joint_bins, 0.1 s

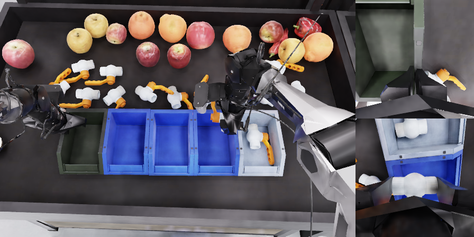R joints 23 122 -91 -1 65 -60, 383 -138 139, 1 -3 -100, -99 12 -2, 72. L joints 2 117 -63 0 34 3, 377 310 77, 15 -1 -99, 0 100 -1, 2. Camera -3 1 845, 48 0 -88, 0 -100 1

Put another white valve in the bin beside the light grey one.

129 135 128 129 126 119 161 128 128 128 128 128 128 0
